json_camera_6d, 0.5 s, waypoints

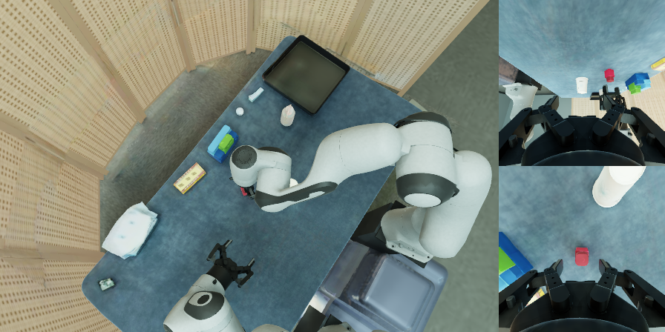R -13 71 1198, 0 29 96, 40 88 -27, 66. L -27 278 1052, 51 -45 74, -78 -60 18, 85. Camera 1262, 0 -29 -96
{"right": {"position": [-0.013, 0.071, 1.198], "rotation": [0.918, -0.381, 0.113, 0.397, 0.878, -0.267], "gripper": 0.066}, "left": {"position": [-0.027, 0.278, 1.052], "rotation": [-0.360, 0.665, 0.654, -0.781, -0.598, 0.178], "gripper": 0.085}}

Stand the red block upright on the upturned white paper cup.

{"right": {"position": [-0.020, 0.088, 1.253], "rotation": [0.927, -0.360, 0.108, 0.376, 0.887, -0.269], "gripper": 0.066}, "left": {"position": [-0.029, 0.277, 1.053], "rotation": [-0.361, 0.661, 0.657, -0.779, -0.602, 0.177], "gripper": 0.085}}
